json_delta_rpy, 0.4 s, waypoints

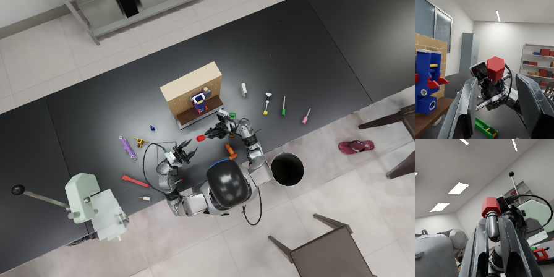R 232 -19 211, -6 83 56, 74 41 -53, 10. L 220 52 219, 23 -87 43, -97 -21 11, 36. Camera 17 69 1189, 20 -8 -98, -41 -91 -1

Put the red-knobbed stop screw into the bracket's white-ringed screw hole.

{"right": {"position": {"x": -0.1, "y": 0.6, "z": -0.8}, "rotation": {"roll": -0.1, "pitch": 0.1, "yaw": 0.0}, "grip": 0.00}, "left": {"position": {"x": 6.8, "y": -36.7, "z": 12.2}, "rotation": {"roll": -1.0, "pitch": 2.4, "yaw": -1.8}}}
